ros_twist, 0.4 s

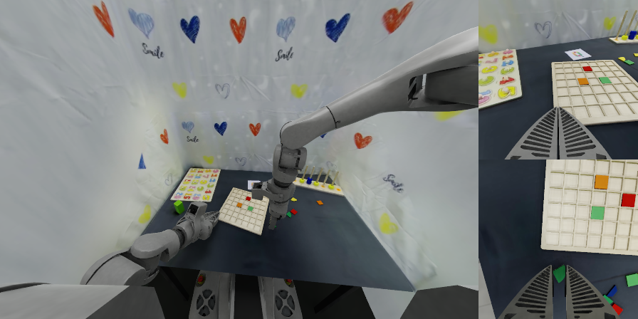R 215 -108 46, 1 1 -100, 96 -29 1, 21. L 275 132 26, 74 -34 -58, -42 -91 -1, 0. Base. Camera -116 25 582, 84 1 -54, 0 -100 0

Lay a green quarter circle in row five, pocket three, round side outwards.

right_twist: {linear: {x: 0.044, y: 0.064, z: -0.007}, angular: {x: -0.03, y: 0.02, z: 1.32}}
right_gripper: {position: 0.018}
left_twist: {linear: {x: 0.000, y: 0.000, z: 0.000}, angular: {x: 0.00, y: 0.00, z: 0.00}}
left_gripper: {position: 0.000}
cmd_vel: {linear: {x: 0.000, y: 0.000}, angular: {z: 0.000}}
